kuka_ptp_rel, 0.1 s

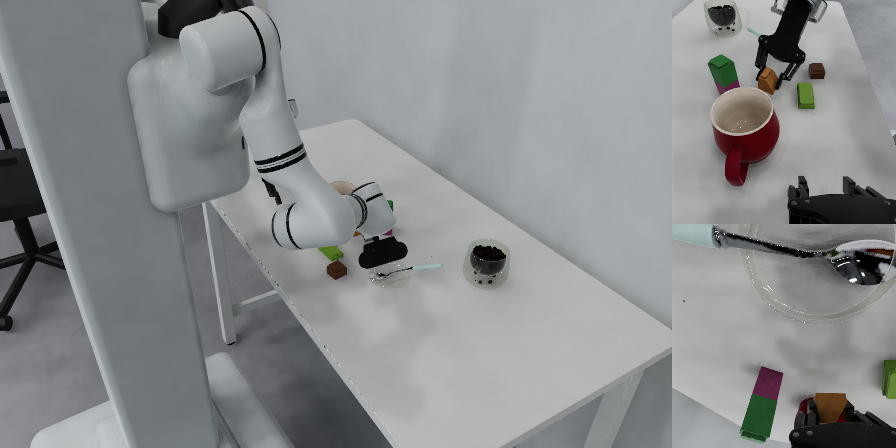R joints 9 113 -119 -73 72 35 100, 336 -29 45, 37 66 -65, -92 33 -19, 31. L joints -22 -84 131 68 -105 -54 93, 262 162 56, 1 -58 -82, -100 -1 0, 45. Camera -294 -915 780, 45 70 -56, 84 -55 0

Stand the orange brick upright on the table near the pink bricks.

R: PTP_REL {A1 -0.46, A2 1.24, A3 1.35, A4 1.91, A5 0.52, A6 -0.44, A7 3.10}
R: GRIP(18.4)
L: GRIP(46.1)
